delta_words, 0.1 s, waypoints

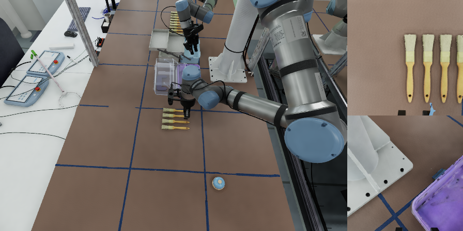R 159 850 1105, 32 90 -28, -66 0 -75, 39. L 84 863 581, 0 100 0, 4 0 100, 25. Camera 1009, 2 83 56, 100 -2 0

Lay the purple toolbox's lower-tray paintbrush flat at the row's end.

R left 5 up 15 away 5 tipaway 0 close 1 L right 6 up 12 near 1 tipaway 0 close 1
